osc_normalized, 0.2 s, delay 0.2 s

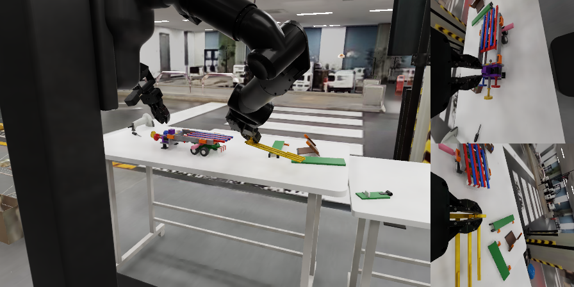R 409 -314 102, 79 -1 -61, -15 -97 -18, 12. L 464 123 133, 42 -20 -89, 14 98 -16, 19. Camera -728 -628 412, 89 37 -27, 39 -92 0

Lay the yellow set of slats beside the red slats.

[0.064, 0.204, 0.163, 0.312, 0.171, 0.004, 1.00, -0.041, -0.233, 0.147, -0.283, -0.186, -0.154, -0.32]
